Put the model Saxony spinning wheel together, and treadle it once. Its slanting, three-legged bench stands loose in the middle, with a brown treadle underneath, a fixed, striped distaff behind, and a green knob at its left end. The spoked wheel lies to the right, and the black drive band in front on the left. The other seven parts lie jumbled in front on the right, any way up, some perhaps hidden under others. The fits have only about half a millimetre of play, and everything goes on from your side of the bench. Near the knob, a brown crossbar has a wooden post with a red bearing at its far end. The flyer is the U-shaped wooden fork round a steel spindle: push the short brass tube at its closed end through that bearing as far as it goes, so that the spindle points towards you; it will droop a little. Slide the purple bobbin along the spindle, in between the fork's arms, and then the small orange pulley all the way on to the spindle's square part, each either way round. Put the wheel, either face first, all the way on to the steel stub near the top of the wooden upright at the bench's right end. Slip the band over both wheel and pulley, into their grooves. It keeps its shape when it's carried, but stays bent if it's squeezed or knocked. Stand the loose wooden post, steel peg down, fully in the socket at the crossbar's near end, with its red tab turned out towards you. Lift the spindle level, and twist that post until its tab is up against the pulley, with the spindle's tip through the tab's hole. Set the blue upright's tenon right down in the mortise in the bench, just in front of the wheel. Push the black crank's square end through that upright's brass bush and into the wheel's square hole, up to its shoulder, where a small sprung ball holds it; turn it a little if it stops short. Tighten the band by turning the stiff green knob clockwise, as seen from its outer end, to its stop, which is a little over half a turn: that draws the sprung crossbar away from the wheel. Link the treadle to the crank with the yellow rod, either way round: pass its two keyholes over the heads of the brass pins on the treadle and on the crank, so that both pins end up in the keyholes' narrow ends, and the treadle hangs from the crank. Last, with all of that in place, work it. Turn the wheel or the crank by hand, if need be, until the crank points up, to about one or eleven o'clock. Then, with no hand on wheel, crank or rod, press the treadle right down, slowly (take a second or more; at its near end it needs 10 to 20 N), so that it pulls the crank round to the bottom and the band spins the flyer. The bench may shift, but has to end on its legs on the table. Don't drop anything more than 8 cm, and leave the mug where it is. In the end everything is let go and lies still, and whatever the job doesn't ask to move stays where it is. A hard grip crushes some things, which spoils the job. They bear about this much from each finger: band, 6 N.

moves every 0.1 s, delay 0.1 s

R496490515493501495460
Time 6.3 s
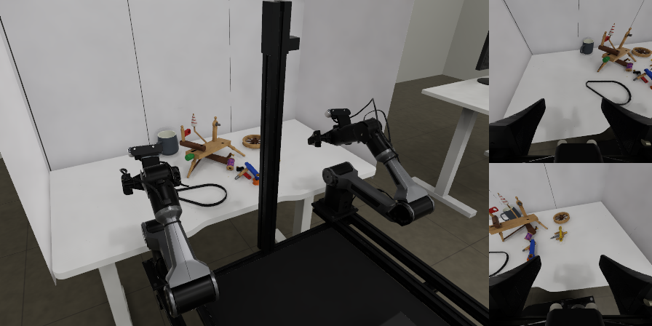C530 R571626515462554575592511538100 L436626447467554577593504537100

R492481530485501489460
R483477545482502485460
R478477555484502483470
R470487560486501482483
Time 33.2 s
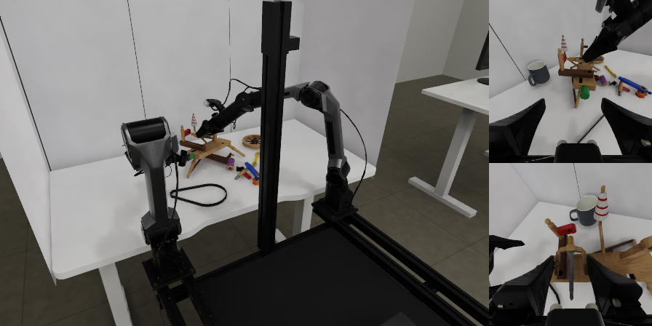C530 R461634542425565515545532583053 L441638511527541587595502469100

L500499502
hold
hold
hold
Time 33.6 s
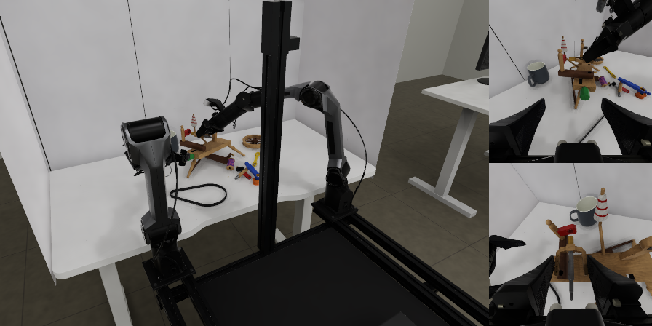C530 R461634542425564516545532583053 L441638511528541587595501469100

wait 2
R499500503
R497499506501501501490
R497499505
R496499505
R495500505
R495500505
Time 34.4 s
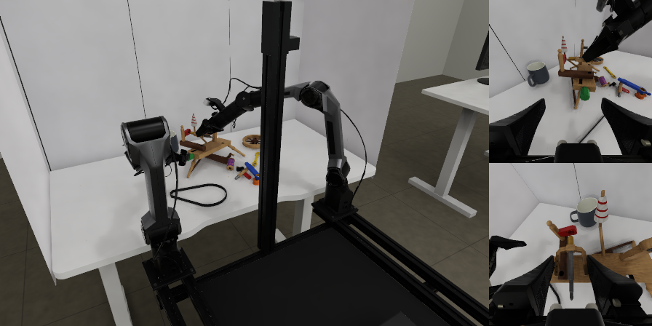C530 R461633542425564516545532583053 L441638511528541587595501469100

R496502504
R497504504
R497505503
R497505503
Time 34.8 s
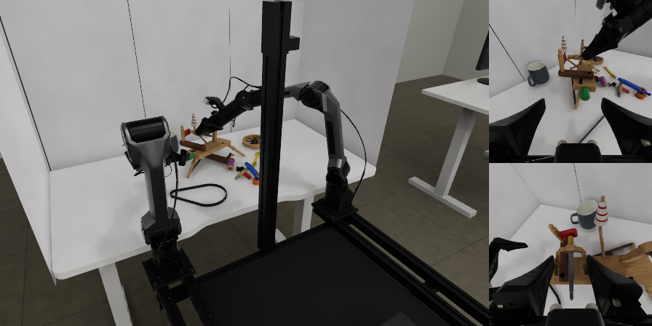C530 R460632542424563516544532584053 L441638511528541587595501469100

R498504503
R499502503
hold
hold
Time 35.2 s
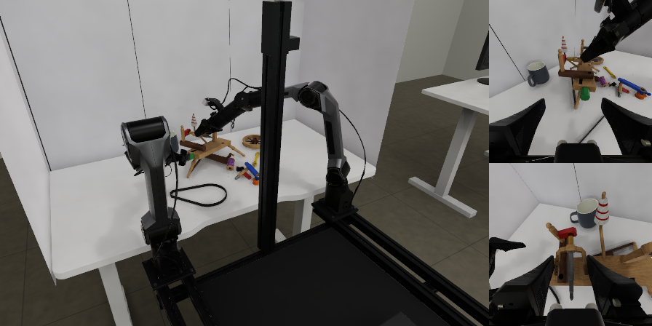C530 R459634543425564516545532583053 L441638511528541587595501469100

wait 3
R500501501
R500501502
R500501502
hold
hold
R499500500
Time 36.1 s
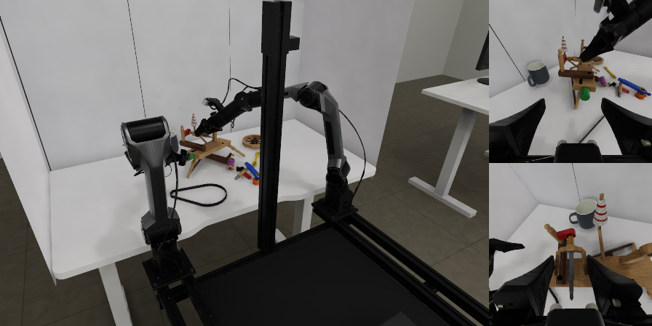C530 R459634543425564516545532583053 L441638511528541587595501469100

hold
R498500500
hold
R498501500
R498501500
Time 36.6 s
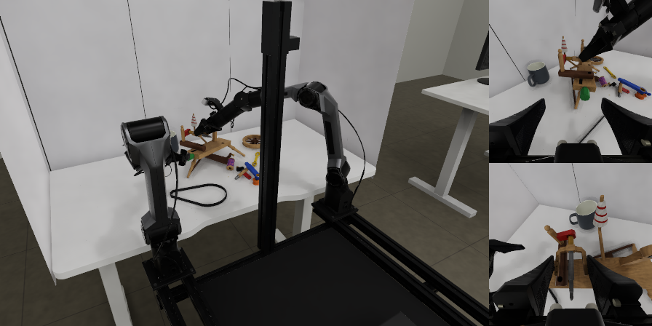C530 R459633544424563517545532583053 L441638511528541587595501469100

hold
R498500500
R498500501
R497500501
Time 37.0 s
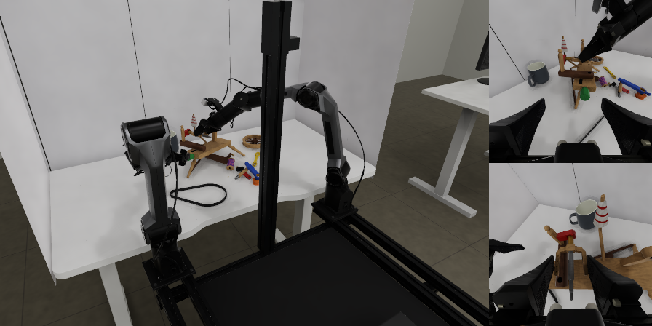C530 R458634544424563516545532583053 L441638511528541587595501469100

R496500501
R495500502
R495500502
R494500502
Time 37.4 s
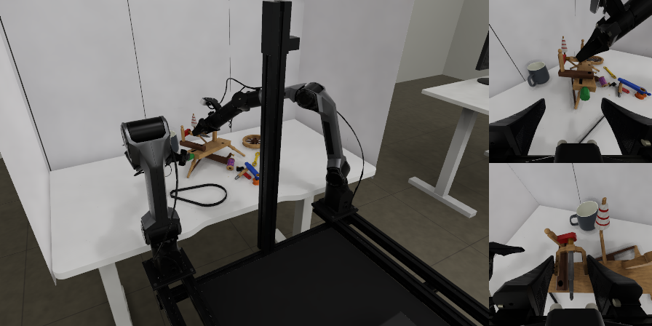C530 R457634544424563516545533583053 L441638511528541587595501469100

R494500502
R494500502
R495500502
R496500501
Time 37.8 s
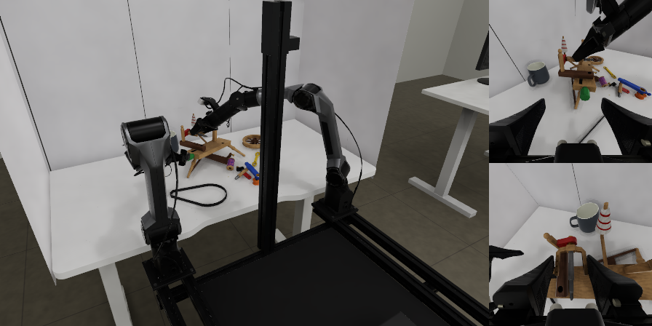C530 R454634545424563516545533583053 L441638511528541587595501469100

R496500501
R498500500
hold
R500500500
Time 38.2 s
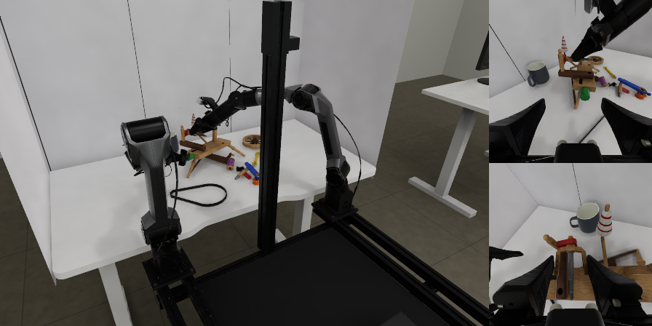C530 R454634546425564516545532583053 L441638511528541587595501469100

hold
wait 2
R500500500500500500515
R500500500500500500515
R500500500500500500511
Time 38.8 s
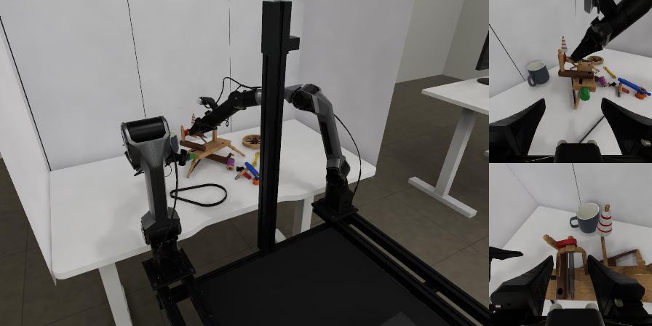C530 R454634546425564516545532583056 L441638511528541587595501469100

hold
hold
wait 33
R511494498
R521488496501500499500
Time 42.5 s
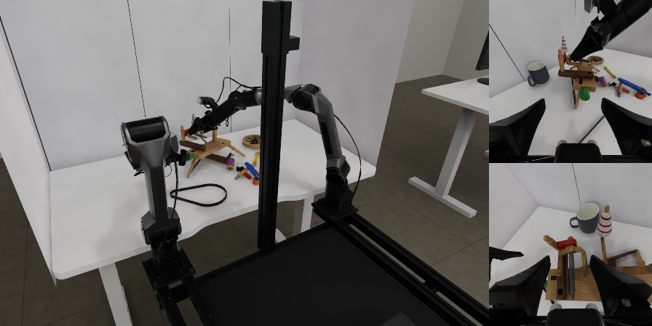C530 R454633546425564516545532583067 L441638511528541587595501469100

R530493491504497493500
R533499487508494489500
R536514486512490482494
R537526485514488478494
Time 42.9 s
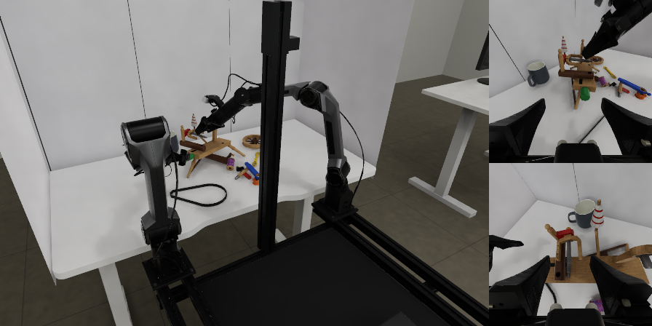C530 R462632544429568517544525586066 L441638511528541587595501469100

R538537487516487473500
R538542487517486471500
R538544491518486470500
R538543494518486470500
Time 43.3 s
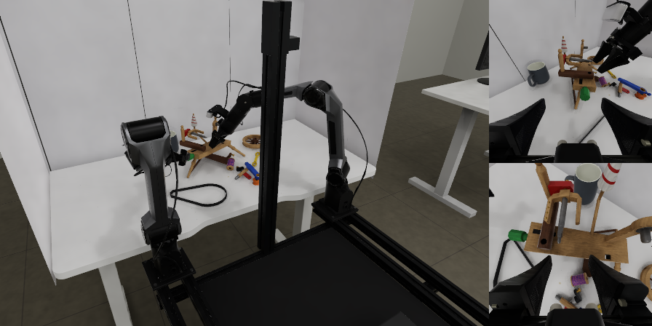C530 R475644540449583520534498594062 L441638511528541587595501469100

R539544496518485470500
R540547497517484470500
R528535497511489478500
R515520498506494488500
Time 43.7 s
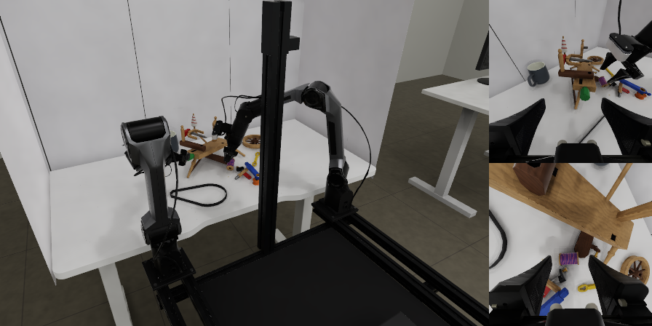C530 R486655539469591529516475595062 L441638511528541587595501469100

R505508498502498496500
R502504497
R502504497
R501503497
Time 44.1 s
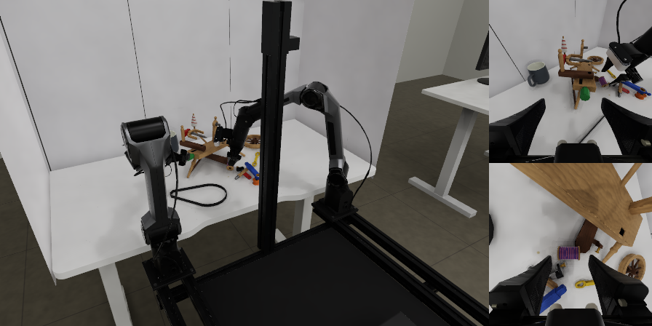C530 R489659540477592532509469595062 L441638511528541587595501469100

R501502497
R500501498
hold
hold
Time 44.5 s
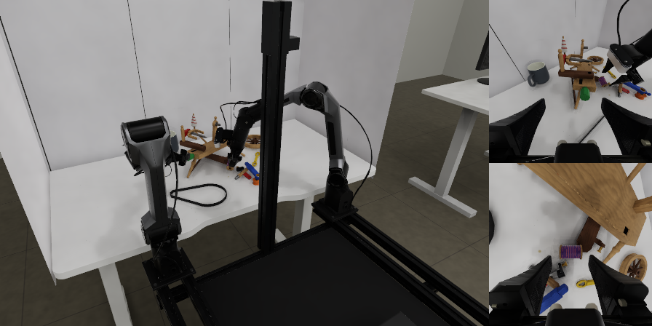C530 R490660539478592532508469595062 L441638511528541587595501469100

hold
R498505503502500501500
R496510506503501501500
R495512507503501502500
R496511506
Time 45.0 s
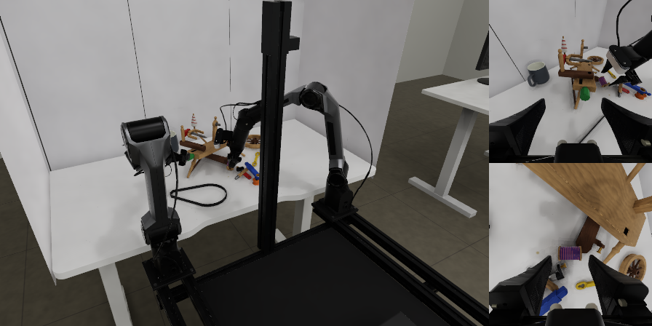C530 R489662540477591534508467594062 L441638511528541587595501469100

R497509505
R498508504
R498509504
R499510505
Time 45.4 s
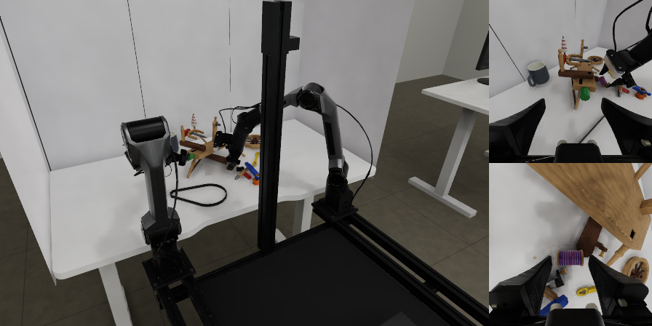C530 R488664540476590535508466594062 L441638511528541587595501469100

R499510506501501501500
R500507505
R500504505
R501502504
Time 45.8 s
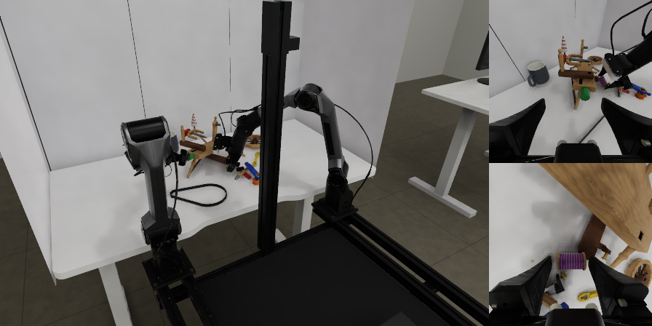C530 R488667541475590536509465593062 L441638511528541587595501469100

R501502503
R501501503
R501501503
R501501503
R500501502
